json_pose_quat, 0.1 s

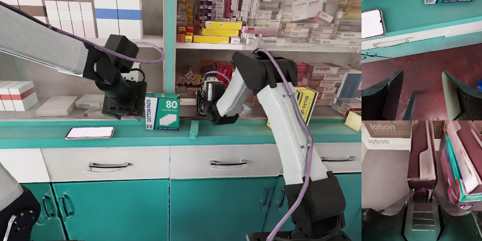R 609 -158 40, 99 5 -15, 5 -100 0, 26. L 343 113 126, 77 -11 -63, -16 -99 -2, 58. Camera -250 8 406, 89 -8 -44, -7 -100 3
{"right": {"position": [0.609, -0.158, 0.040], "rotation": [0.016, -0.758, -0.016, -0.651], "gripper": 0.026}, "left": {"position": [0.343, 0.113, 0.126], "rotation": [0.025, 0.900, -0.078, 0.428], "gripper": 0.058}}

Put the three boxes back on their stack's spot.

{"right": {"position": [0.611, -0.163, 0.024], "rotation": [0.017, -0.756, -0.024, -0.654], "gripper": 0.019}, "left": {"position": [0.361, 0.097, 0.126], "rotation": [0.029, 0.877, -0.057, 0.476]}}
